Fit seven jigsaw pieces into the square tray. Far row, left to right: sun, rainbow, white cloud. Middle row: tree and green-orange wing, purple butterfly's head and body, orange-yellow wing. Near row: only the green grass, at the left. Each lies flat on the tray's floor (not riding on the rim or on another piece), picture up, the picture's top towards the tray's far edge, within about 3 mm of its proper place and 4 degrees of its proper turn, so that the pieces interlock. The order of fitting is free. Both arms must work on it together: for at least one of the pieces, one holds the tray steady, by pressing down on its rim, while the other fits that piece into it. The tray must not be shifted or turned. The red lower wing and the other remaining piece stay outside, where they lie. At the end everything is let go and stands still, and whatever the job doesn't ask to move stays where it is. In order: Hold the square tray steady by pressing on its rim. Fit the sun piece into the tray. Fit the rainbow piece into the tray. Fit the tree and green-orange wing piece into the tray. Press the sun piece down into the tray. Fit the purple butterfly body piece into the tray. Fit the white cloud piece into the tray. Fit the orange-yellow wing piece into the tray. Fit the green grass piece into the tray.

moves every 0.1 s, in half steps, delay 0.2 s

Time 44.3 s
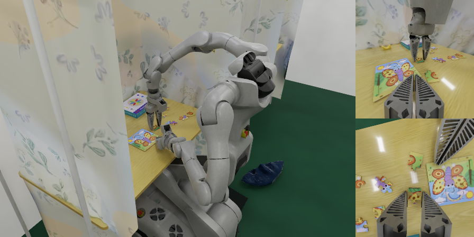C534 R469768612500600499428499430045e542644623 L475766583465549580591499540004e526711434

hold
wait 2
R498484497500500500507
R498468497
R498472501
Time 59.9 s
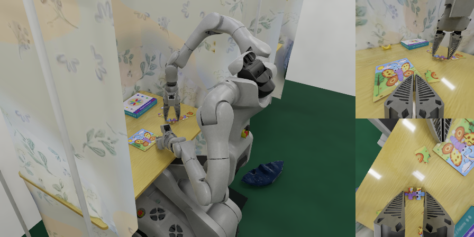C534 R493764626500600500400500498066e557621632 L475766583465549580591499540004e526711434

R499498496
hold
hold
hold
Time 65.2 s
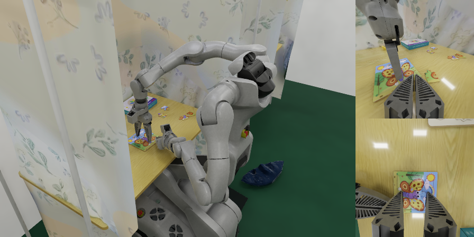C534 R454766583499600500419499558078e527652601 L475766583465549580591499540004e526711434

R496500505501500502460
R498500504501498502482
R500500503500500500491
R498498504
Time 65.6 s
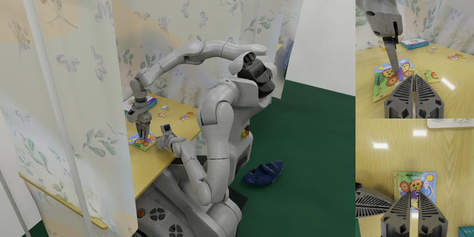C534 R454766584499600500419499558020e527652601 L475766583465549580591499540004e526711434

R498502504
R498506501
R500508500
R502510499
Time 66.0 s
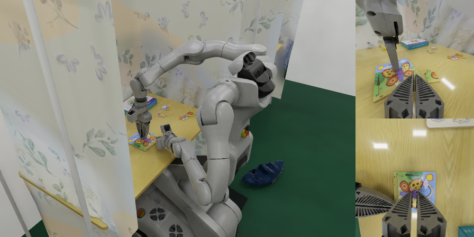C534 R454765584499600500419499559015e527652601 L475766583465549580591499540004e526711434

R501508502
R500506503
R501504504
R501504504
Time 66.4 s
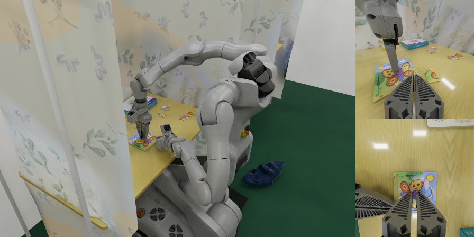C534 R454766584499600500419499559015e527652601 L475766583465549580591499540004e526711434

R500504503
R501504504
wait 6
R502500499
R503502498
hold
hold
R503498498
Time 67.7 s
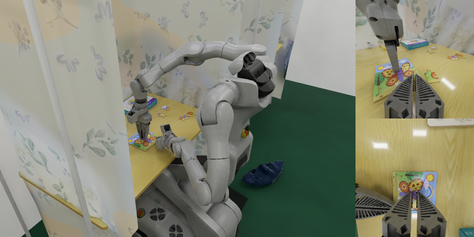C534 R454767584499600500419499558015e527653601 L475766583465549580591499540004e526711434

hold
hold
hold
hold
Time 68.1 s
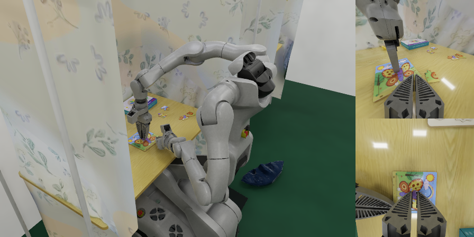C534 R454767584499600500418499558015e528652601 L475766583465549580591499540004e526711434

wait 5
R502500499500504500500
R502502499
hold
R503500498
hold
